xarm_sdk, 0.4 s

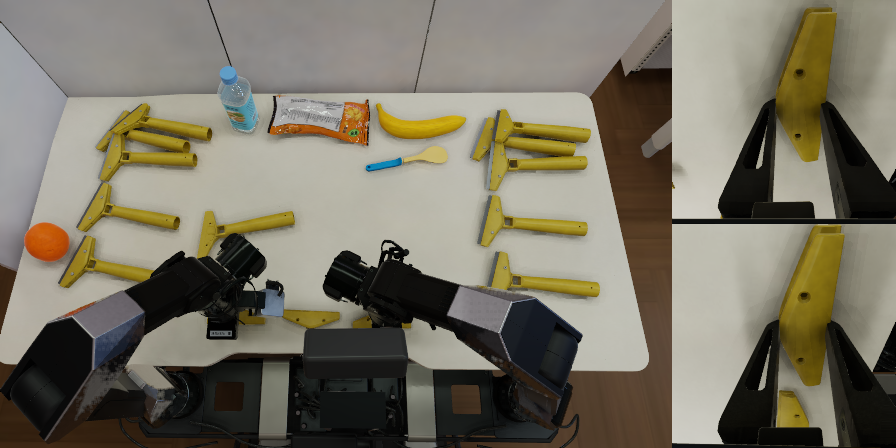R 135 -63 22, 0 -1 -100, -100 -3 0, 29. L 142 209 21, 0 -1 -100, -100 0 0, 29. Camera -3 2 857, 36 2 -93, 1 -100 -2
right.set_servo_cartesian([135.3, -62.8, 21.6, 179.9, -0.4, -88.5])
right.set_gripper_position(256)
left.set_servo_cartesian([141.8, 209.1, 21.4, -180.0, -0.6, -89.8])
left.set_gripper_position(255)

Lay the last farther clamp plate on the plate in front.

right.set_servo_cartesian([136.2, -62.5, 20.6, 180.2, -0.9, -88.5])
right.set_gripper_position(486)
left.set_servo_cartesian([140.9, 208.3, 19.9, -180.0, -1.0, -89.8])
left.set_gripper_position(485)
